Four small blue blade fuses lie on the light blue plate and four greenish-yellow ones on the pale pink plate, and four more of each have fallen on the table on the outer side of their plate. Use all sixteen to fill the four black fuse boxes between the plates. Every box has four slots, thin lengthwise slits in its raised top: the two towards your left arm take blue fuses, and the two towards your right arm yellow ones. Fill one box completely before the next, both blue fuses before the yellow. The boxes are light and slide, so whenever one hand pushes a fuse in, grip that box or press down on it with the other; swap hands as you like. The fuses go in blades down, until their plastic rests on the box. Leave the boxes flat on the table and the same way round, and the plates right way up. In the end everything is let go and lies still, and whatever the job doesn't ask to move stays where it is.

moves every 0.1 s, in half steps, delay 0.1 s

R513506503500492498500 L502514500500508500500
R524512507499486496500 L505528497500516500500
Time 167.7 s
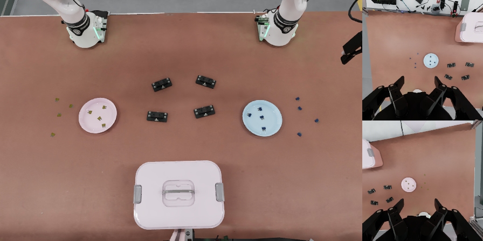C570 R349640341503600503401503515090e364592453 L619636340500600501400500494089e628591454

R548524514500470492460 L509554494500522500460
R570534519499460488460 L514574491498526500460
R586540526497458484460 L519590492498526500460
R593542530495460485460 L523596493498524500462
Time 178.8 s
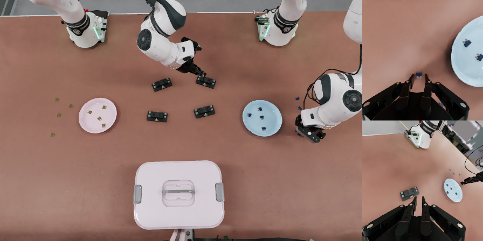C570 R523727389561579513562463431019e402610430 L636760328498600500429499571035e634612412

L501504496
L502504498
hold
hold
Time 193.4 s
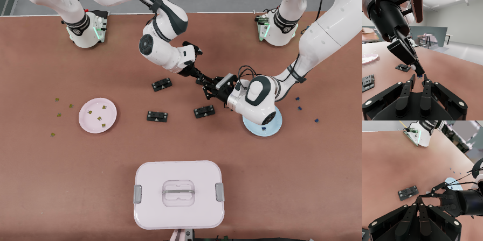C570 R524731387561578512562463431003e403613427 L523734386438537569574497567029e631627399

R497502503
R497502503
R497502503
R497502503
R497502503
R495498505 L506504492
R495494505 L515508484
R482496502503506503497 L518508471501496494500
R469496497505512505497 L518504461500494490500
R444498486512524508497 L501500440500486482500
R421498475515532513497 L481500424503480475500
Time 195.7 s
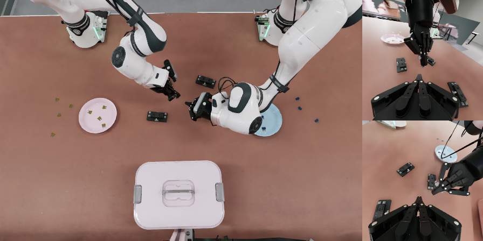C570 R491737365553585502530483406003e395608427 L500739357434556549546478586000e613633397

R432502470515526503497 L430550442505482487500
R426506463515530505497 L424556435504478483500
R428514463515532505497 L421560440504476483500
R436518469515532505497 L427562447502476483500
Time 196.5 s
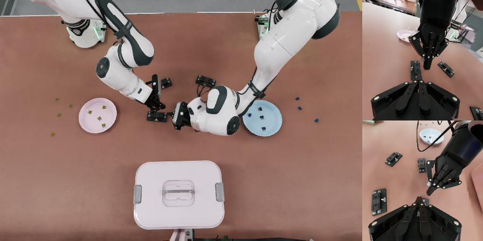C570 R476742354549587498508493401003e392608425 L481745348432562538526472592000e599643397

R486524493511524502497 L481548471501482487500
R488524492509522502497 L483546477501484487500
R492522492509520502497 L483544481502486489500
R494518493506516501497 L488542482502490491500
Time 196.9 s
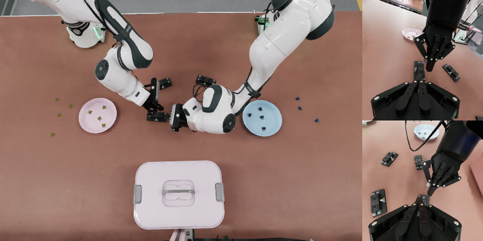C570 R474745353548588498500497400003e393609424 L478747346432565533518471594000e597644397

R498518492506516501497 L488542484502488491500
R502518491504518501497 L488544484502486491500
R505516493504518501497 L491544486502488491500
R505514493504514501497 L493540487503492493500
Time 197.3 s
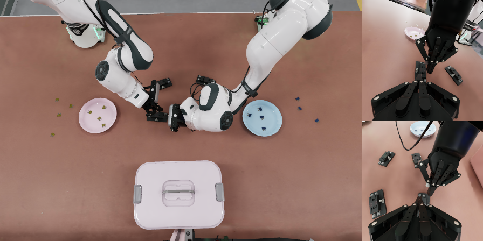C570 R473747353547588497495499400003e393610423 L476749346432567530513470595000e595644398

R505510495502510500497 L497536488503494495500
R505506493502508500497 L501534485503494495500
R504504491502508500497 L501534485503494497500
R505502493502508500497 L501532485503496497500
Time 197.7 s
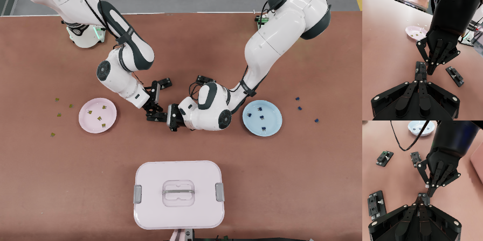C570 R473748353547588497494500400003e394610423 L476749346432567530512470595000e594644398

R505502493502508500497 L501532487
R505502493502508500497 L499532488
R505502493502506500497 L499532488
R505502493502506500497 L499532488
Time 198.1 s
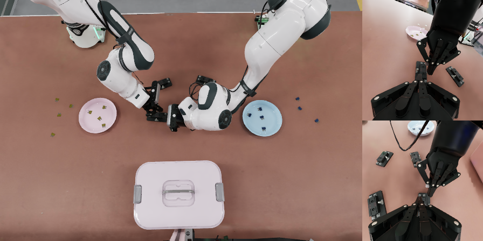C570 R473748353547588497493500400003e394610423 L476749346432567530512470595000e594645398

R505502493502506500497 L499532488
R505502493502506500497 L499532488
R505502493502506500497 L499530488
R505502493502506500497 L500522490
R506502492 L498512492
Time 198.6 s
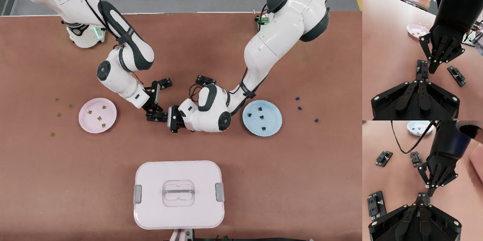C570 R473748353546588496492500400003e394611423 L476753345433568530510468594000e594647397

R505502495 L497500497
R503502497 L498492500
L498490502
L499490504
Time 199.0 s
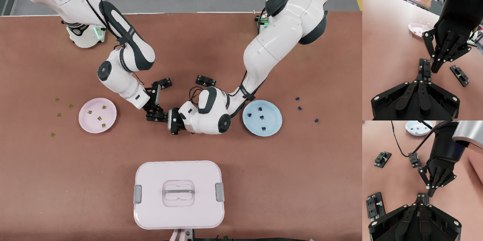C570 R473748352546589496491500400003e395611423 L476755344432568529509468594000e594649397

L499490504
L499490506
L499490506
L499492506
L499492506
L499492506
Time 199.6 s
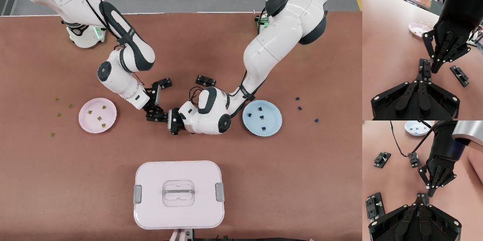C570 R473748352547588496490500401003e395611423 L476754344432568529509468594000e594649397

L499492506
L499492506
L499492506
L501492504
L503494503
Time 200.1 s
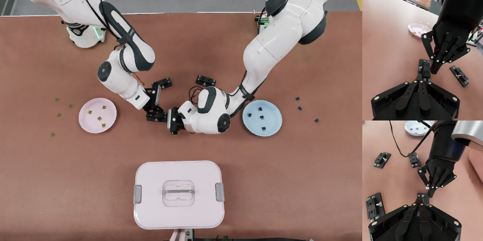C570 R474748352547588496490501401003e395611423 L475754344432567530510469594000e594649397

L504494501
L504494501
L504496501
L504496501
L504496501
L504496501
L504496501
L504496501
L504496501
L504496501
L504496501
L504498501
L505498503
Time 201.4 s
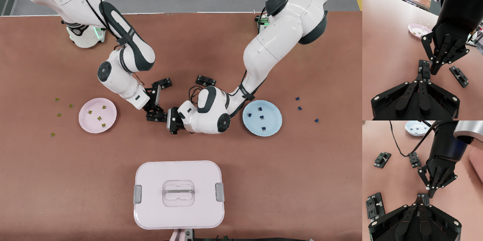C570 R474748352547588496490501400003e395611423 L475753344432567529510469594000e594649397

L505500505
L503502505
L503502505
L503502505
L503502505
L503502505
L503502505
L503502505
L503500503
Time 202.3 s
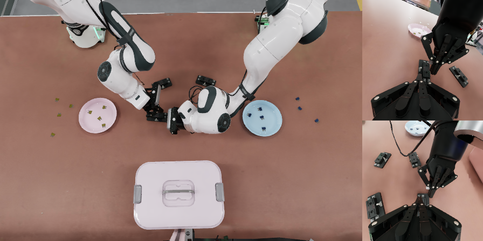C570 R474748352547588496490501400003e395611423 L476753344432568530510469594000e594648397

hold
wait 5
R500502500 L497510505
R500506500500502500497 L495520507500502500500
R500508500 L495524505
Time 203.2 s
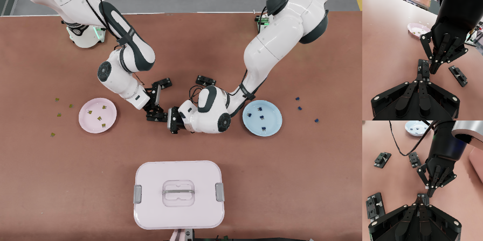C570 R474748352547588496490501400003e395611423 L476754345433568530510468594000e594648397

R500512500 L494524501
R500514500 L493524497
R500514498 L493526495
R502516498 L493528495
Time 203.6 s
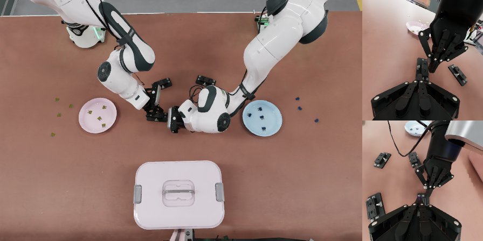C570 R474749353547588496490501401003e395611423 L476755346433568531510468594000e594648397

R502514498 L490526494
R501514496 L490524492
R503514495 L490518492
R503514495 L490516490
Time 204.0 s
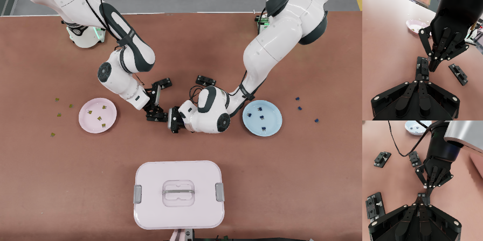C570 R473750353547588497490502401003e395612422 L477757346434568531510467594000e594649397

R503514493 L490514490
R503512493 L490512490
R505512493 L490512490
R504512491 L490512490
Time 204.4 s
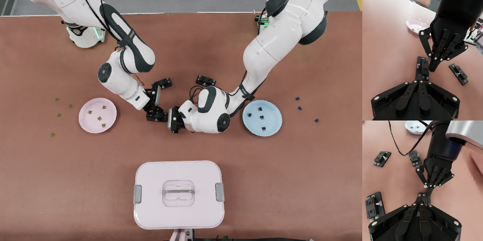C570 R473750353547588497490502400003e395612422 L477757346434568531510467594000e594649397

R504512491 L490512490
R504512491 L490510490
R504512491 L488510492
R504512491 L488508492
R505512493 L488506492
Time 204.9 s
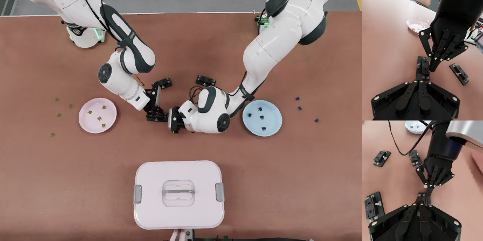C570 R473751353547588497490502400003e395612422 L477757346434568531510467594000e594649397

R505510493 L488506492
R505510493 L488506492
R503508495 L490506494
R503508497 L493506495
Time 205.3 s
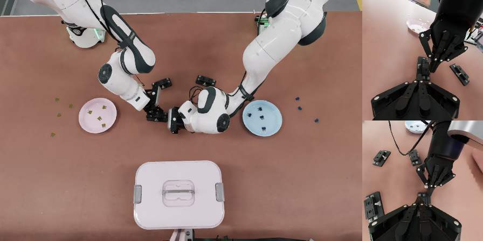C570 R473751353547588497490502400003e396612422 L476757346433568530510468594000e594650396

R503508497 L495506497
R502508500 L498506500
R501508496 L500506500
R502510491 L500506502
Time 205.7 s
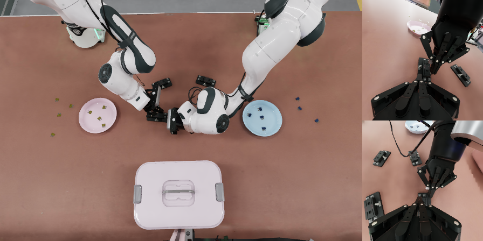C570 R473751353547588497490502400003e396612421 L475757345433568530511469594000e593651396

R502510489 L500506502
R503512487 L500506502
R504514489 L500506502
R502516491 L500506502
R500518492 L500506502
R500518492 L500506502
R500518492 L502506502
R500518492 L502506502
R500518492 L502506502
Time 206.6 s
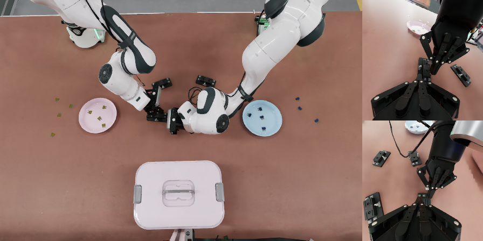C570 R474751353547588497490501400003e396613421 L475757345433568530511469594000e593651396

R501518494 L502506502
R499518494 L502506502
R501516496 L502506502
R503506497 L502506502
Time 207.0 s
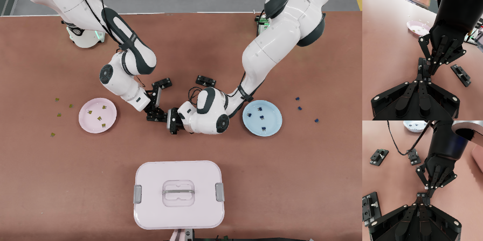C570 R474753352547588496489501401004e396614420 L475757345433568530511469594000e593651396

R502506498 L502506502
R502504498 L502504502
R502504498 L502504502
R500504498 L502504502
R500504498 L502504502
R500504498 L502504502
R500504498 L502504502
R500504498 L502504502
R500504498 L502504502
R500504498 L502504502
R500498500500502500522 L502504502
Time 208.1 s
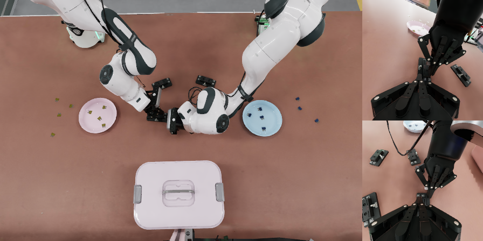C570 R474753352547588496489501401004e396614420 L475757345433568530511469594000e593651396

R500492500500502500522 L502504502
R500490500500502500522 L502504502
R502486502500500500509 L502504502
R502476502 L500500500
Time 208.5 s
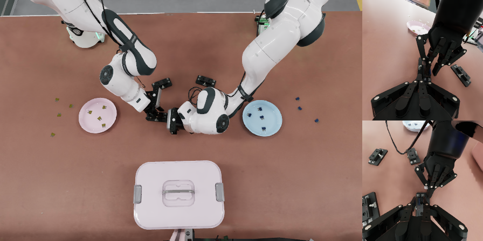C570 R473754352547588496489501401025e396614419 L475757345433568530511469594000e593651396

R502468502 L500496500
R499458506 L500488500
R496450509 L500482500
R489434517 L511470502
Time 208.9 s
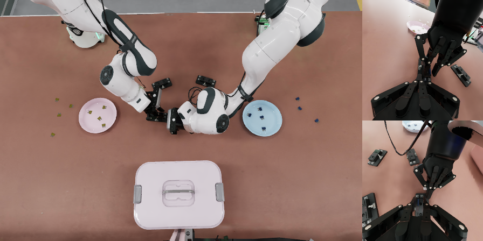C570 R474753351547588495489500401025e396614420 L475757345433568530511469594000e593651396

R486420522 L520458506
R488414527500494500500 L531444509
R485416532500490500500 L542430513
R493418543496480501493 L548420512
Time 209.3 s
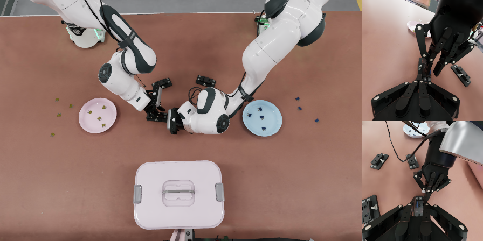C570 R476748350549587494490499401025e395612421 L476757345433568530511469594000e594650396

R501420551494472501493 L548414514
R521422565492466500494 L563412515491510496535
R535426574492464500500 L573412516482518492535
R528438570492470502500 L570424519482518492534
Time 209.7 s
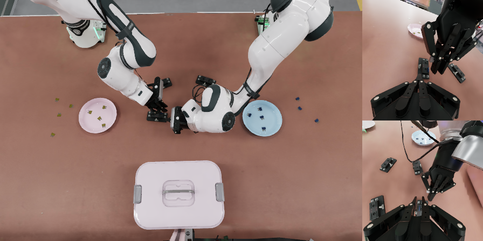C570 R482739354552585497503495400019e394609425 L481749343434569529513473595013e597643397

R528446570492472502500 L586430520481520490522
R530452569492474502500 L603440520479520488510
R532454571492474502500 L617446519478522486500
R538456569492474502500 L628450521478522486500
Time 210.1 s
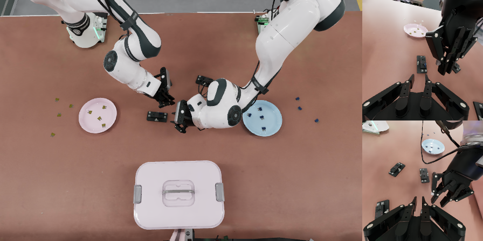C570 R489735360554584499513491401019e394607427 L488744343438574527520482596035e601635400

R540456567490474502500 L632452522478522484500
R543458564490474500500 L632454524478522484500
R530460551490478502500 L610460525485516487500
R533462548490480500500 L610462526485516487500
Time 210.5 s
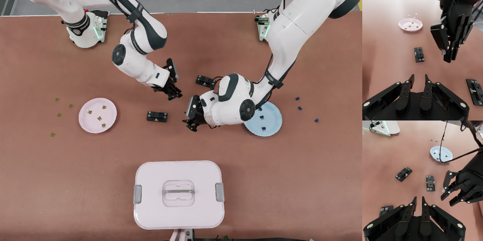C570 R498733369555583504525487404019e396607429 L504741342445580524531492595035e607626403

R537464545490480500500 L614466526483518487500
R544464550487478499500 L622470524480520486500
R536468543490480500500 L608470523485516487500
R538472543488480501500 L610472523485516487500
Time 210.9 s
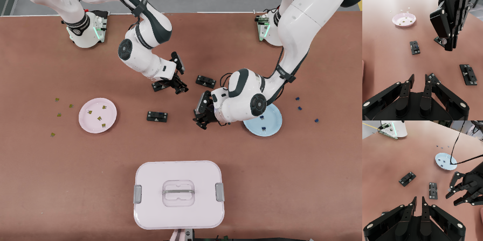C570 R504730374556582505532484407019e397607430 L515740343449583523538498592035e611620406

R542476542488480501500 L613472522484518485500
R549478544487478499500 L622474522482520484500
R541482538489482498500 L605474522485516487500
R538486534489480498500 L608476525485516487500
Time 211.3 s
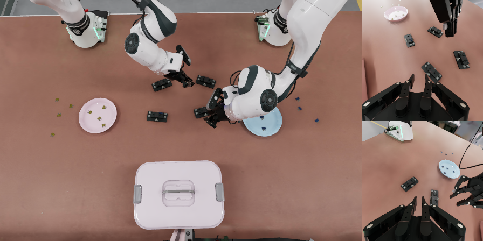C570 R510728379557582507540479411019e398607431 L527740343455587521547503588035e615615410

R538490532489480498500 L612478524484518485500
R540490532489478498500 L622482524482520484500
R533490527489482498500 L605480522485516487500
R530490526489482498500 L607482521485516487500
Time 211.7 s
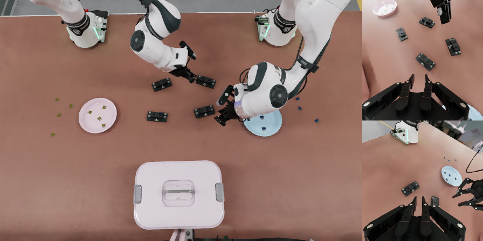C570 R517727384559580509548474416019e400608430 L541740343462591519557507582035e618611414

R528490523487480499500 L611484520484516485500
R526490525487478497500 L621486520482520484500
R521490520489480498500 L603484520485514487500
R516490517489480498500 L605486522485516487500
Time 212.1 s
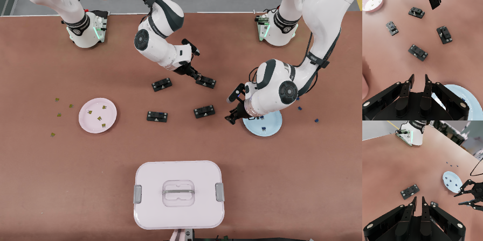C570 R520727386560579510553470421019e401609430 L552741343468593517565509576035e621608416

R511490514489480496500 L610488523484518485500
R509490512489478496500 L620492522484520483500
R505490511491482496500 L601490522487516487500
R502490508494488499500 L603494522487516487500
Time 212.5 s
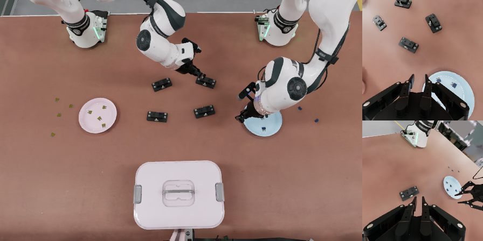C570 R522727388561578512559465427019e401610428 L564743344474596514573510568035e623606419

R500490508496492501500 L606496523486518485500
R500490508496494501500 L616502523486520483500
R500488510 L595496524489516486500
R498490511 L589498523488518484500
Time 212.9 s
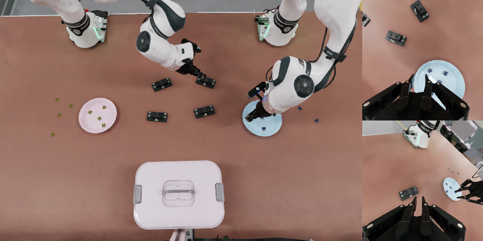C570 R523727387561578512561463429019e401611427 L576746344480597511580510559035e625605421

R498490509 L583500522486518485500
R498490509 L579500521486518485500
R498490509 L568496522489514486500
R498490509 L560496521491516486500
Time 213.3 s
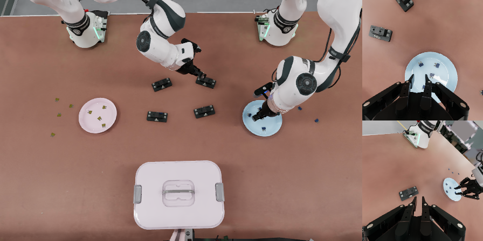C570 R523727387562578512561463430019e401611427 L586750344488599507587507549035e626604421

R498490509 L551496519491516486500
R498490509 L543496519491514486500
R497490507 L537496518491512488500
R495492505 L533496519493510489500
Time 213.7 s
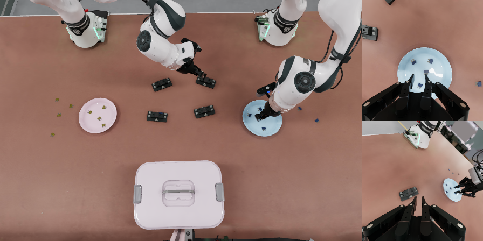C570 R523727388561578512562462431019e401611427 L590752344494600505591504541035e626605421

R495492503 L529494518494506491500
R493494504 L526496517494506491500
R493494504 L524500515494508491500
R493494504 L522500514494506491500
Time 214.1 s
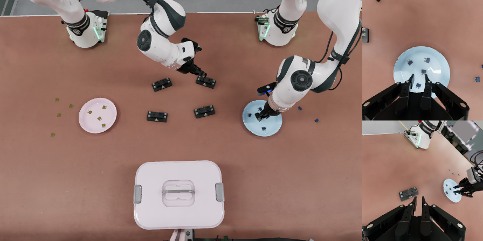C570 R524727388561578512562462431019e401611427 L592754345497600503593502535035e626605421

R493494504 L518498515497502495500
R493494504 L515494513
R493494504 L515490513497496497500
R493494504 L517488511497496497500
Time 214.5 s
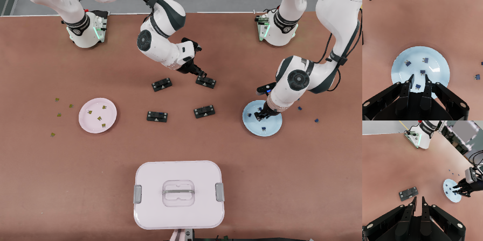C570 R524727388561578512562462432019e401611427 L592755345499600502595500532035e625605420

R493494504 L517488511497494497500
R493494504 L517488511497494497500
R493496506 L517488511498494498500
R493498506 L517488511498494498500
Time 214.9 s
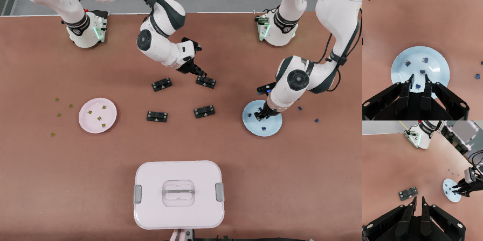C570 R524726388561578512562462431019e400611428 L592755345499600502595500531035e625605420

R493502506 L517488511498494498500
R493504506 L517488511498494498500
R493504506 L517488511498494498500
R493504506 L515488511498494498500
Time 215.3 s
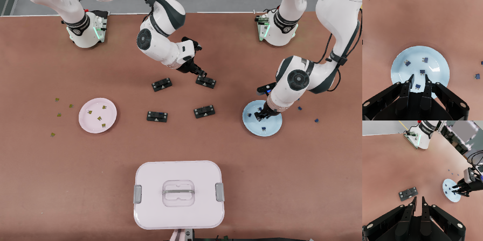C570 R524725388561578512562462431019e400610428 L593755345499600502595500531035e625605420

R493504506 L513486511498494498500
R493504506 L508486510
R493502506 L506484509
R495502503 L506486507
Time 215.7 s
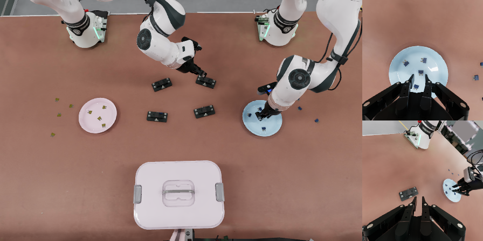C570 R523726388561578512562462431019e400610428 L594755346499600502595500533035e625605421

R496500501 L506486507
L506486507
L505486505
L505486505
L505486505
L505486505
L505486505
L503488505
L503490505
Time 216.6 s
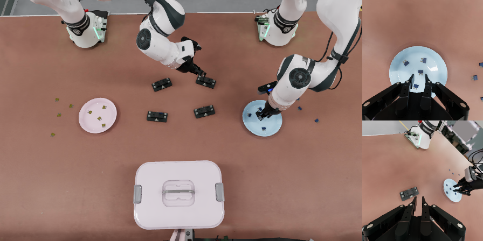C570 R523726389561578512562463431019e400610428 L594754346500600501594500534035e625604422

L503494505
L501498504
hold
hold
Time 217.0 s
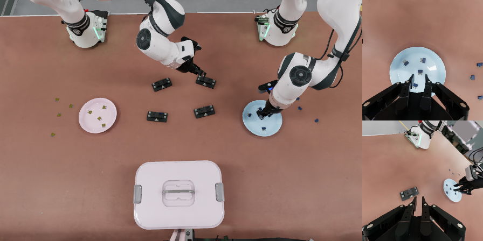C570 R523726388561578512562463431019e400610428 L594753346500600500594500534035e625603423

hold
L500512502502502500500
L500522502502504500500
L500528500
L498532498
L497534495
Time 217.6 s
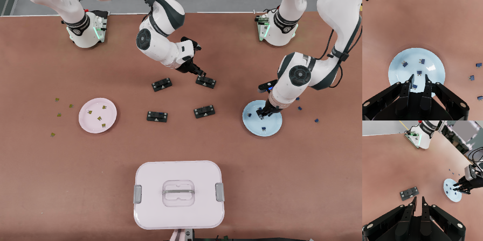C570 R523726388561578512562463431019e400610428 L595754347500600501594499533035e625603423

L496534493
L494532493
L494528491
L494524491
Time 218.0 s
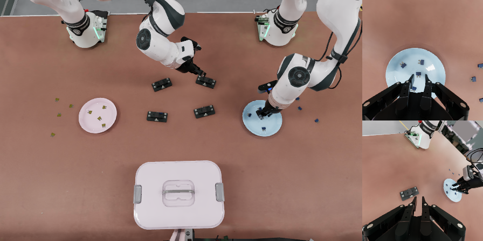C570 R523726388561578512562463431019e400610428 L595756348500600501595499533035e625604421

L494522491
L493522489
L493522489
L493522489
L493522489
L493522489
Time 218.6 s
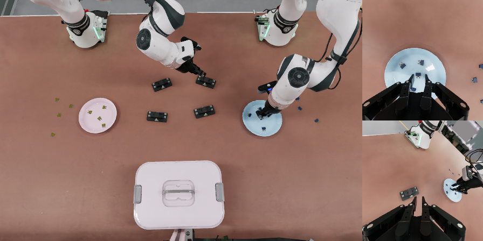C570 R523726388561578512562463431019e400610428 L595757348500600501595499533035e625605420

L492522490
L492516490
L493510489
L495506489
